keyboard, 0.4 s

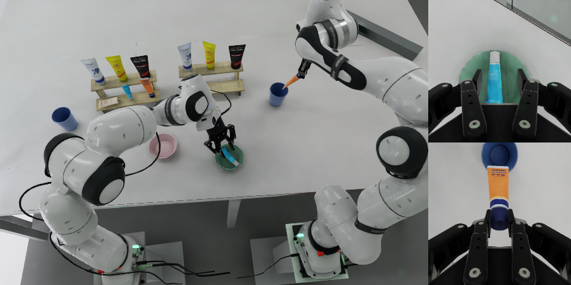R 336 897 751, 4 100 -2, 48 0 88, 25. L 33 1055 484, 39 79 -47, -77 0 -64, 48. Camera 1143, -2 89 45, 100 2 0

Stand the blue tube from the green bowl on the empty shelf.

R> x25 L> f1 x1
